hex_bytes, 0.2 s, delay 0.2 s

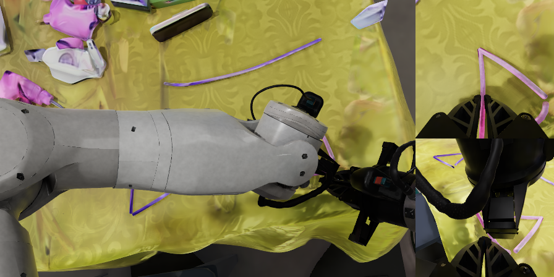R 86 802 120, -69 67 29, 39 0 92, 0. L 36 834 186, 12 97 23, 87 0 -49, 3. Camera 847, -12 96 24, 99 12 0

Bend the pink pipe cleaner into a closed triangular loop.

7FB7FC800800800800FFF7FE7FB804800800800AA4
